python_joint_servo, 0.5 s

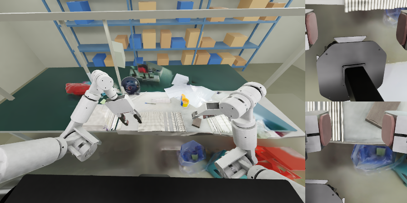R joints 133 -96 59 114 7 -133 -146, 516 -329 244, 41 0 -91, 0 -100 0, 71. L joints -124 -97 122 -96 -29 117 -49, 515 168 162, 0 -26 -97, 0 -97 26, 102. Torso joints 362. Base. Camera 63 -2 886, 69 2 -73, 2 -100 -1
right.servo_j([2.320, -1.674, 1.031, 1.986, 0.120, -2.317, -2.551])
right.gripper.move(0.071)
left.servo_j([-2.168, -1.691, 2.130, -1.675, -0.509, 2.042, -0.855])
left.gripper.move(0.102)
torso.move(0.362)
base.move(0.000, 0.000, 0.000)

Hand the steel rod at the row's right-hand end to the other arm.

right.gripper.move(0.070)
base.move(0.023, 0.007, 0.000)
